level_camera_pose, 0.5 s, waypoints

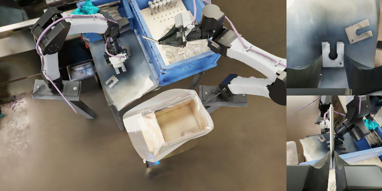R 66 772 426, -99 13 -9, -11 -12 99, 8. L -123 1000 421, 24 76 -61, -92 -1 -39, 50. Camera 1024, 0 97 26, 100 0 0
R517693356401513491489488599008 L469750355524576439408499461050

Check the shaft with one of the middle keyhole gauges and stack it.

R517693356401513491489488599000 L470747356526576441408502461061
